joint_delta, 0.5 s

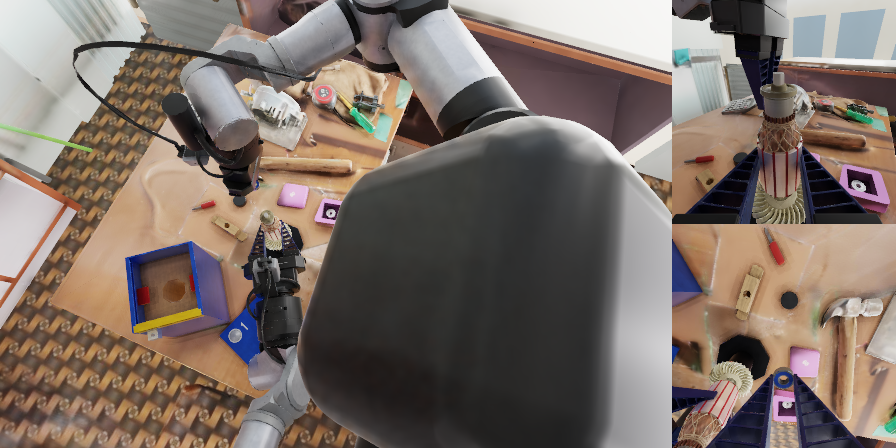R joints -68 -67 63 -99 -81 79 -52, 394 -257 155, 10 2 -99, 17 -99 0, 21. L joints -52 25 -96 -81 -96 38 -58, 330 -184 137, 42 -91 0, -91 -42 1, 38. Camera 131 17 889, 9 -31 -95, -96 -29 0

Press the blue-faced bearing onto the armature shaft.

R434464411396423625584479 L500500500500500500500462
